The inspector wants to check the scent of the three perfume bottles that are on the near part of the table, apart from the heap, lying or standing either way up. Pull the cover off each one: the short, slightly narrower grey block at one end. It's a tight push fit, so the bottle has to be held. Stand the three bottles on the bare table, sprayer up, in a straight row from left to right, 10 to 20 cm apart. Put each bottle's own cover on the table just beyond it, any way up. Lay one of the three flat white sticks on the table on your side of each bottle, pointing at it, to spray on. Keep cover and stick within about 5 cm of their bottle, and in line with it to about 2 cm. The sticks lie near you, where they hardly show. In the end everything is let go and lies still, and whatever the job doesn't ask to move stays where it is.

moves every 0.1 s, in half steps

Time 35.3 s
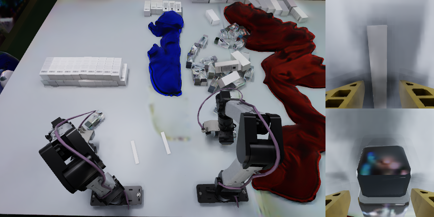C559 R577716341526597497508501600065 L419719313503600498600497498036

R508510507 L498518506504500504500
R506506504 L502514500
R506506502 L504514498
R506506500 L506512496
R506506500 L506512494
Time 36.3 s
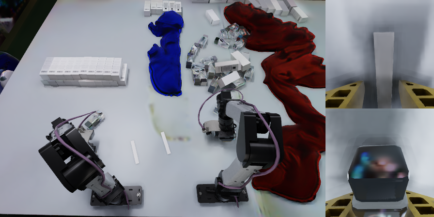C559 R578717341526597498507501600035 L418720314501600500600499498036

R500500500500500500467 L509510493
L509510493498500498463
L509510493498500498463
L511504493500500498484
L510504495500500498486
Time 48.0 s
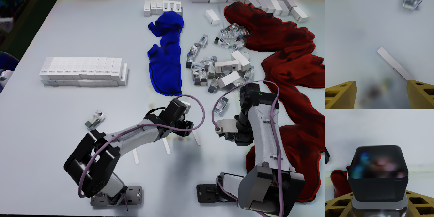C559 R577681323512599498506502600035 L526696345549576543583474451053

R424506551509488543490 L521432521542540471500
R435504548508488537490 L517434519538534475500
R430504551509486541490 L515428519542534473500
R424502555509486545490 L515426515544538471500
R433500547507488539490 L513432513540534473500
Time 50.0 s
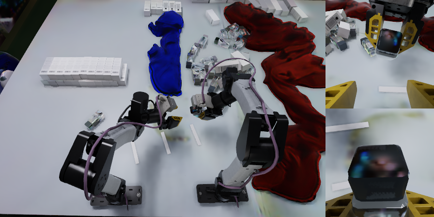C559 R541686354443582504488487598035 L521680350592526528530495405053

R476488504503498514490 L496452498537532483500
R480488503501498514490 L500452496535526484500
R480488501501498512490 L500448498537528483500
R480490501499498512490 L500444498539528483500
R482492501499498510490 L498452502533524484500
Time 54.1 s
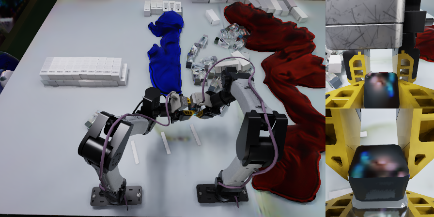C559 R538685355437578504487485598035 L535675353598511514513513402031

R524538508506508502490 L471462490492490497490
R529544510510512503490 L467452488492488497490
R537546517512514497490 L467444488496488494490
R547542521515514487490 L470438492505490492490
R556544528517518481490 L472430496509488489490
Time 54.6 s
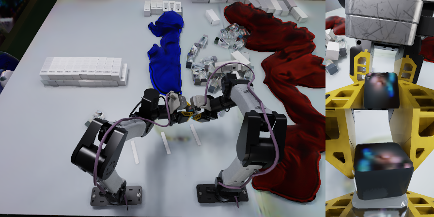C559 R535687353426568505491484598035 L533676351597518519519501402031

R564548530518522477490 L472426496511488487490
R570554531518526475490 L470424496511486485490
R576556533516528471490 L470420498511486485490
R566548535520530477490 L472426498509482485490
R530522524521524489490 L480460493497482490490
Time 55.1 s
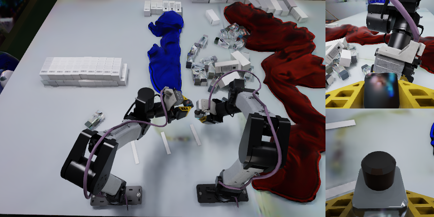C559 R544695355434573518503478598035 L529665352595511529529502404031

R511504519522520498490 L486488493490484493490
R509492521522518500490 L488494493490486495490
R507490521518514499490 L493492491494492496490
R505490518514510499490 L493492489498496496490
R505492514510506499490 L493492489
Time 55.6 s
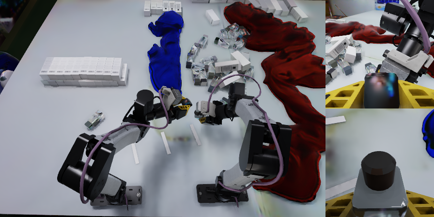C559 R545696356436572527509472596035 L528665353593511536536495407031

R503492510508504499490 L495494488
R503494508508504499490 L495492488
R504494506506504498490 L497490490
R502496504 L498490494
R502498502 L500492496
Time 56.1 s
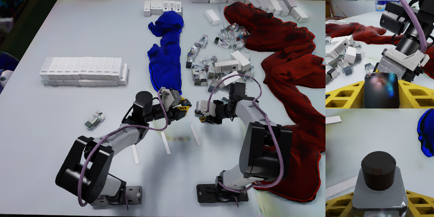C559 R545695357437572530511470595035 L527664352593510536537496407031

L500498498
hold
hold
hold
hold
R500500494500502506490 L503520512495496508490
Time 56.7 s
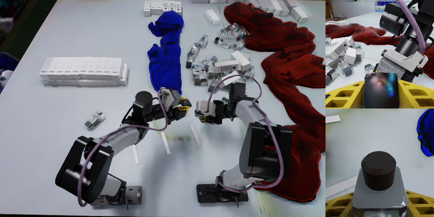C559 R545695357437572531511469595035 L527664351593510536536496407031

R501500490497506510490 L504538524491492513490
R499500484497512518490 L507562543487486521490
R495496484496514524490 L510582557482482529490
R491492485498512526490 L508580559484482529490
R491488489498514528490 L506582561484480531490
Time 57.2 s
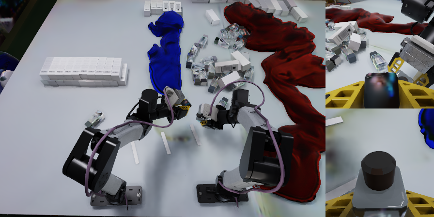C559 R547698353436569534522474594035 L528674358589523540543493410031

R489486489500514530490 L504584560484478531490
R489486487500516532490 L506586563484478533490
R489486485500516534490 L504592562482478535490
R489486487500516534490 L502594562482478535490
R489486487500514534490 L502592560482478535490
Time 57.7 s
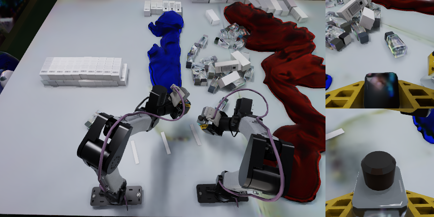C559 R547699349432561540537482591035 L530688368578541547554493416031

R489484489500514532490 L500596558482478535490
R491482489500514532490 L500596558481478537490
R491482491500512530490 L498596556481478537490
R490482493502510530490 L496600554482480535490
R490484493502510528490 L495604548482480535490
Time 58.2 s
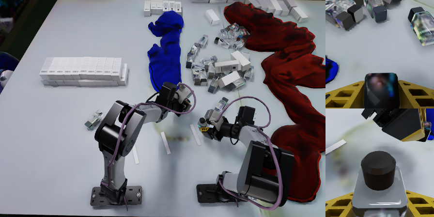C559 R547699345429552547550490586035 L532703379564558550564496423031

R490484495502506524490 L493592538482484531490
R492482499503502518490 L492582526486488525490
R492480505505498512490 L493570516489490519490
R492484503505498510490 L493558510493494514490
R492484503505496508490 L496550506493496510490
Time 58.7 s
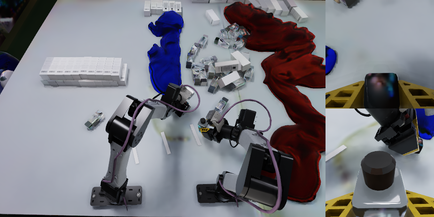C559 R547698345428549549553494584035 L531714382555567550569498427031

R492486501505496508490 L498536504495498508490
R494490502503496508490 L498524506498498506490
R496492502504498504490 L500520506498498506490
R498496502 L500520506498498506490
L500520506
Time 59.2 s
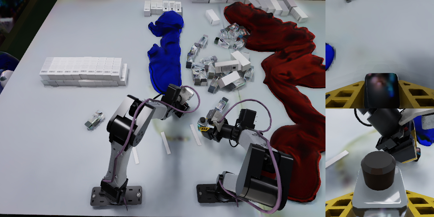C559 R546696345426545550552493585035 L531716382554568550569498428031

L500522506
L500520504
L498514502
L498510498498500502519
L496510496498500502519
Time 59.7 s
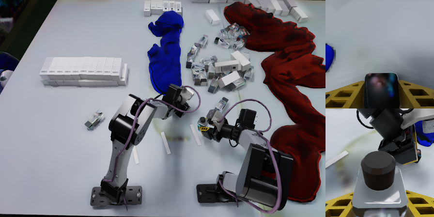C559 R546696345426545550552493585035 L531717383553569550570499428040

L496510496498500502517
L498506496
L498502496
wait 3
R493506512500498504490 L487484487
R486510525500496506490 L473468478
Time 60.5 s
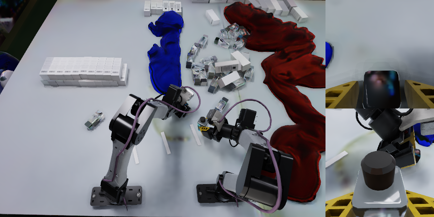C559 R546697346425545550553494585035 L530718383552570549569499428048

R477516541499492512490 L450456468
R470512550503490514490 L434444463
R472502556507490515490 L432438475504498496500
R473492568513490515490 L427438481506498494500
R471490578515490517490 L427446477506500494500
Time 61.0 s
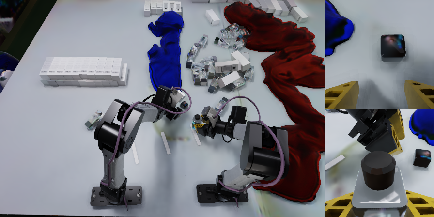C559 R540703353419540543548502588035 L517712377550571550571500430048

R466494580515488519490 L422452473504502494500
R474490560513490515490 L445460480504504494500
R478490553513492513490 L445464482504504494500
R479492549513492511490 L441468480504504494500
R476504552511490513490 L426470473504504494500
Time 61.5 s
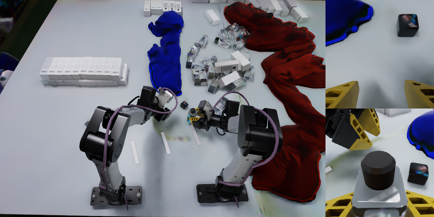C559 R535706362414532540544504590035 L503708373550570551572499431048

R481502541509492509490 L441470482504502494500
R488500529510496507490 L445468482506504494500
R493498520512496505490 L443472480506506494500
R493506518510496505490 L430472473505506492500
R493508512506496502490 L443474480504504494500
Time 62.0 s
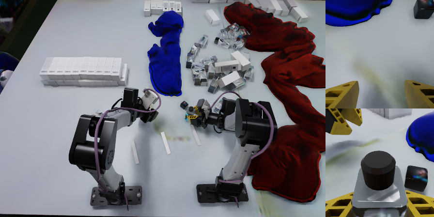C559 R534709366413528540542504591035 L488706371549569553574499433048

R493504512506496500490 L447474478504506494500
R495502510 L446476472504508494500
R495506510 L432476467505506492500
R497506510 L446478474504504494500
R497506510 L452478473504506494500
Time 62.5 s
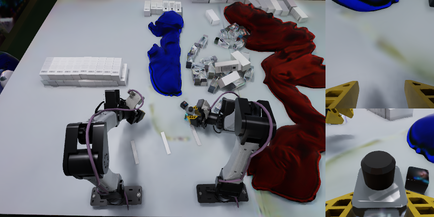C559 R534709366412527539541503591035 L474704368548568555576499435048

R497506510 L450478470504508494500
R497506508 L434478465505506492500
R497506508 L450478472504506494500
R497506508 L454478471507508492506
R497504508 L452476471507510492506
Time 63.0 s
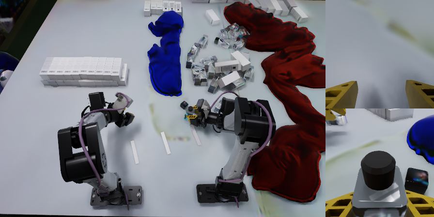C559 R533709367412526539541502591035 L461704364549568555576498435052

R500504504 L434472471509506493500
R500504502 L451472481508506495500
R502506502 L455472483508508495500
R502506502 L451478479509508493500
R502506502 L436480474507506490500
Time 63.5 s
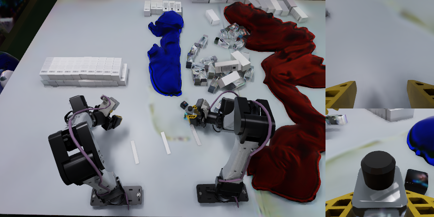C559 R533709367411526538540502592035 L446702360548566558577500437054

R502506500 L453486477505506490500
R502506500 L460488475505508490500
R502508500 L456488471507506490500
R502508500 L438490468507504488500
R502508500 L454488475507502490500
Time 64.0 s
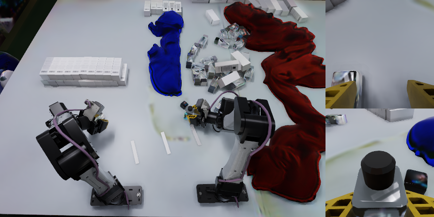C559 R533709367411526538540501592035 L432703355547565560579500438054

R502508498498502500521 L460490475507504488500
R502508498496502500521 L460492469509506489500
R500506498496502500519 L442496466509502487500
R500496498 L458494471507502488500
R498492498 L466494472507502488500
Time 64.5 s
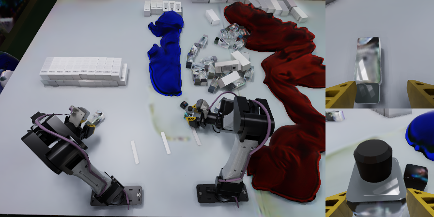C559 R533711367413528539542502591054 L419705350546564561579501439054

R498492498 L472494472509502489500
R498492498 L468496472509500487500
R498492498 L468498472507498486500
R498492498 L485492481507500486500
R498492498 L493488487507502488500
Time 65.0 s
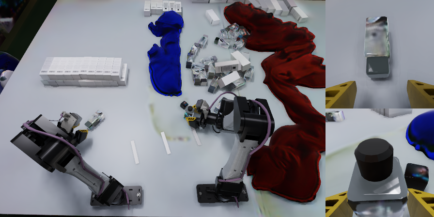C559 R533711367412528539542503591054 L411708345547563562579501439054

R498490500 L497488488507500486500
R498490500 L493488487507498486500
R498490500 L495490488507496486500
R498492500 L495488490507496486500
R498494500 L497486492507498486500
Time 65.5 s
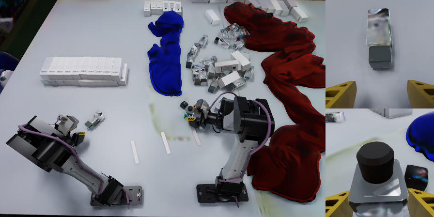C559 R533711367412528539541502591054 L408709343547562563579502439054

R500496500 L495486492505498486500
L498486494505496486500
L504486494505496486500
L508484497505496486500
L510484499505496486500
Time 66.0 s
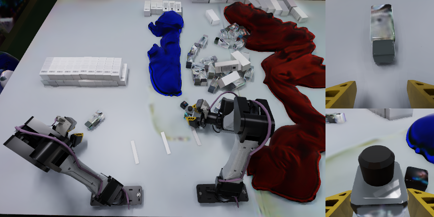C559 R533710367412527539541502591054 L406710342547561564579503439054

L510484499505496484500
L510484499503496484500
L510486499503498488500
L506490500503498492500
L504492500
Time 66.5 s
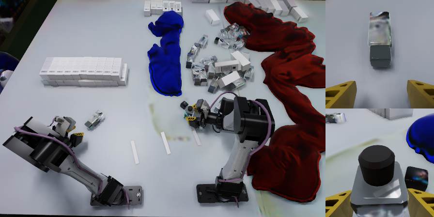C559 R533710367412527539541502591054 L407708342550557565580499440054

L500496500
hold
hold
hold
R512494497 L507512513
R523488492 L516524525
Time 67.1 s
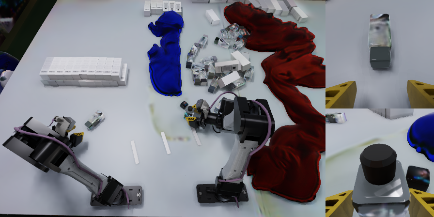C559 R533710366412527539541503591054 L407708342550557566580499441054

R537480485 L529540542
R547474481 L540552553
R542468471508502497500 L533548548
R533464460514502495500 L519540541
R508458448523506490505 L506528530502494502500
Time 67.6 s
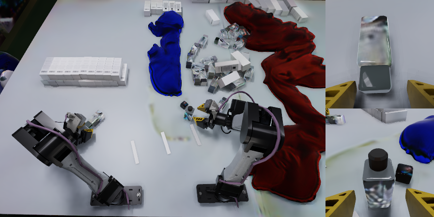C559 R542703363414527543544495590055 L414715350551557564579498439054

R490458445531510486505 L502520522502494502500
R474458448537514483507 L501516514
R466454466542518479505 L505512508
R457452479542522477500 L506512504
R453450487542524479500 L508512503
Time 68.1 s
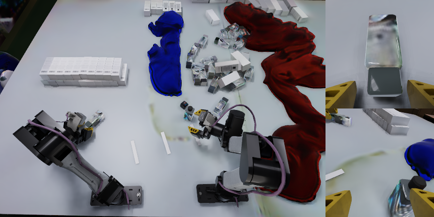C559 R533694349418524552544470585063 L413716352549557566581499441054

R466460500533526484500 L508510503
R468464504529528486500 L510510503
R464468504527530488500 L508508503
R466472502523528490500 L504506502
R466474504523530490500 L500502500500500500460
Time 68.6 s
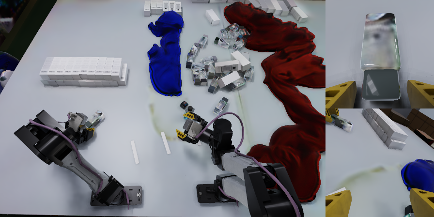C559 R521687343422520559543450575063 L414717352549557566581499441045

R463474508523534490500 L500500500500500500460
R477482510517530493500 L500500500500500500464
R479480511517532493500 L500500500500500500469
R479480515519536493500 L500500500500500500469
R466476506521530493500 L504478498498498500469
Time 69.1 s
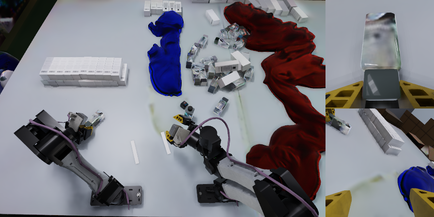C559 R509684338426519564542439567063 L414717352549557566581499441031

R469472508522530496500 L508454499496498498490
R496472526518530497500 L526434496486494493490
R512470533516528501500 L544414495479490491490
R516466533514522505500 L542418497478490493490
R510468529512518505500 L557432492471484486490
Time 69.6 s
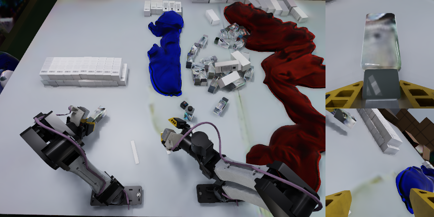C559 R506685337431520570543434562063 L421707353550560563582490444031

R506468524512514507500 L565452484461480479490
R504468522510512507500 L551468483467482484490
R505472518510510507500 L553466486465480484490
R503482510506506504500 L557462488461478483490
R502494504 L571458485455476481490
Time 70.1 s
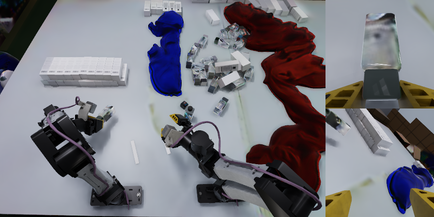C559 R507680340435514574549433556063 L434702351553566553584468456031

L581452486453474481490
L579454483451472481490
L575456481451470479490
L573456481451470479490
L573454485451468481490
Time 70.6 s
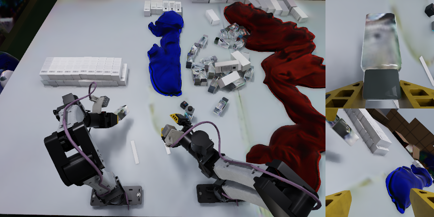C559 R507680340435514575549433555063 L452695349559571538581445479031

L571448489453470483490
L571442493455470483490
L568440497457468483490
L569440495457468483490
L571440495457468483490
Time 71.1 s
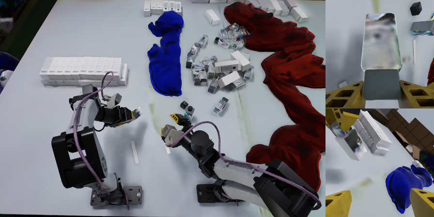C559 R507680340435514575549433555063 L469689346565573523573432510031

L572440497459470483490
L574438497461470481490
L572436499463470481490
L552442502475476484490
L542444505481478487490
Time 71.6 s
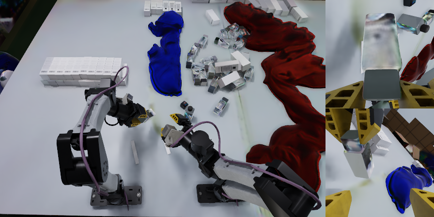C559 R507680340435514575549433555063 L484684344570571512563432538031

L538448505485480487490
L536448504487484489490
L534450506493488489490
L523452510499490492490
L517458509500490494490
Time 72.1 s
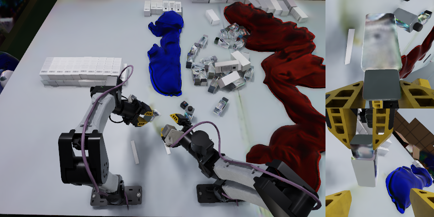C559 R507680340435514575549433555063 L490681343573568508555435552031

L516460507502492494490
L518458507502494494490
L519456509504494494490
L519456509504494494490
L517458509506496494490
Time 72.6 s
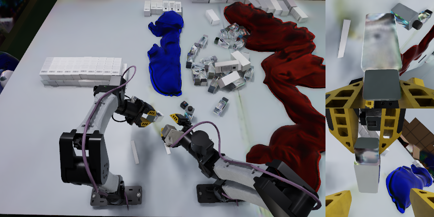C559 R507681340435514575549433555063 L493680342574567506551438560031

L509460513510496495490
L505462514514498497490
L503462514516498497490
L501464514516500497490
L501464514516500497490
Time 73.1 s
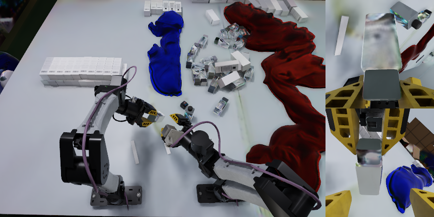C559 R507681340435514575549433555063 L494679342575566506550439561031

L501464512516500499490
L501468510516500499490
L501478508512500499490
L500490504
hold
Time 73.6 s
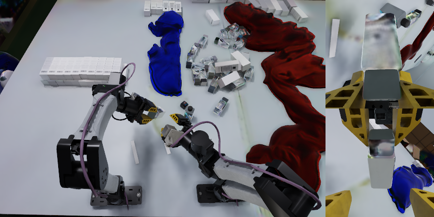C559 R507681340435514575549433555063 L495675343575565511549434557031

hold
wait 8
R489502513
R476502526
R459500547
R446486560506500504500
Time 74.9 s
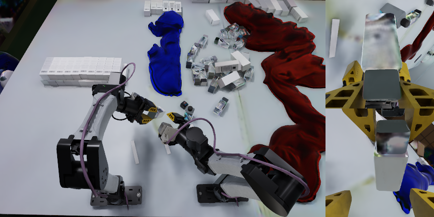C559 R503685345436520574546433558063 L495675344575565511549434557031

R459476547510500507500
R468472534509498509500
R476476526510498507500
R478484523508498505500
R483490519506498504500
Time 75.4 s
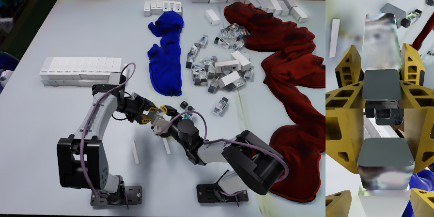C559 R496683351435517574548433557063 L495675344575565510549434557031

R489490509506498502500
R494488506
R496488504
R496490502
R498490502
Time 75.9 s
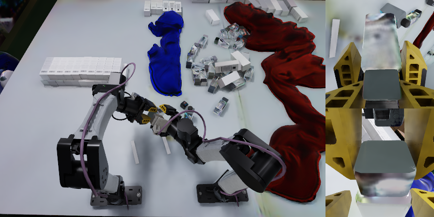C559 R496683352435516574548433556063 L495675344575565510549434557031

R498490502
R498492502504500502460
R498494502502500502460
R498498502500500500460
R498500500500500500466
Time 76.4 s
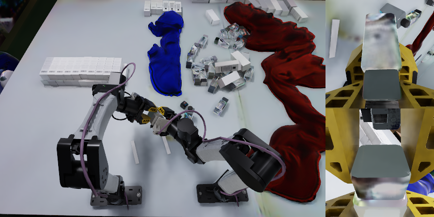C559 R496682352435514574549432556035 L495675344575565511549434557031

R498500500500500500466
R498500500500500500466
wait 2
R507512511498498498490 L493488489500502502490
R513526519498496496490 L487476479500504504490
R516534523494490494490 L484466469502510506490
R521548521491490487490 L483464461501512508490
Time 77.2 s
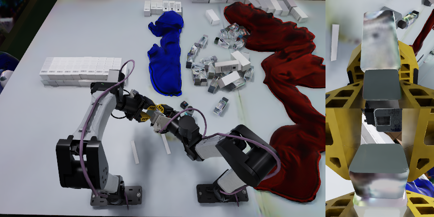C559 R494679354429509570547432556035 L493672345574566512552432551031

R529564520485494483490 L483466453497512508490
R533576516479502479490 L485474451493510508490
R539588519474506474490 L486476447491510507490
R547596523470508470490 L488476445491510507490
R550600528468510468490 L488474445491512509490
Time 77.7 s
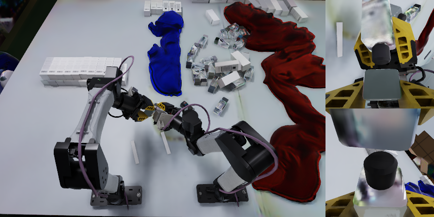C559 R497684358427516566539431561035 L492668342572569509559433545031

R531570512478500476490 L487482455495512512490
R510534501487488483490 L484488465499514514490
R500516498489480485490 L484494469503516518490
R500510498491480487490 L484500473501516520490
R498508494491482489490 L486506475501514520490
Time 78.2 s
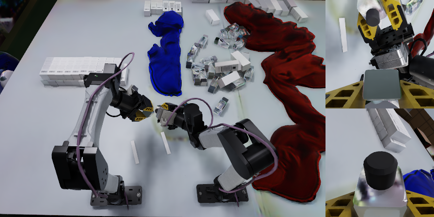C559 R500691361427531561529433569035 L490664339569572506565434537031

R497504486494484494490 L487510479497508516490
R497500486496488498490 L489514481495504512490
R497494488500492500490 L489512483493502510490
R499488492 L491512485493502510490
R498486494 L491512485493500510490
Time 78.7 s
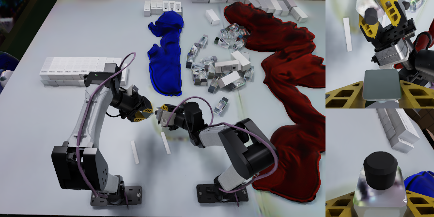C559 R500693359425535556524435572035 L490664338567574504569436534031

R498486496 L493510489493500508490
R500488498 L495506492496500504490
R500494498 L498504494
hold
hold
